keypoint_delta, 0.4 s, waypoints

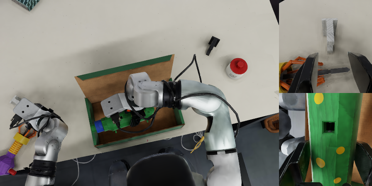R -27 817 160, -17 94 -28, -32 22 92, 51. L -345 862 186, -66 60 45, 56 1 83, 39. Camera 933, 0 96 27, 100 0 0

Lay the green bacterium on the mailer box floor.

R496540498493510541519491465 L500500500503500504498500497
